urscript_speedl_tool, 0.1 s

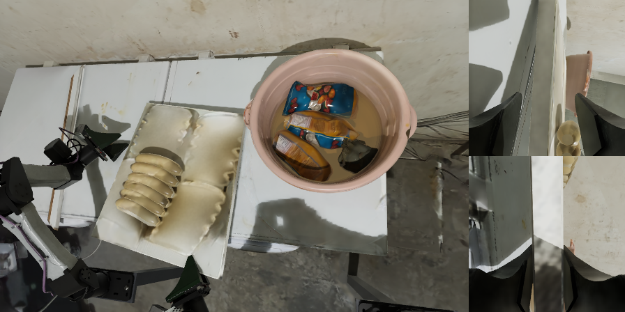R -324 813 -35, -50 13 86, 2 -99 16, 29. L -635 871 368, 68 25 69, 18 -97 18, 62. Camera 928, -23 93 30, 97 24 0

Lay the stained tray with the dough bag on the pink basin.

speedl(in_tool([-0.001, -0.001, 0.006, 0.00, 0.00, 0.00]), a=5) # right
rq_move(255) # right
speedl(in_tool([-0.061, -0.004, 0.066, -0.08, 0.04, -0.06]), a=5) # left
rq_move(74) # left
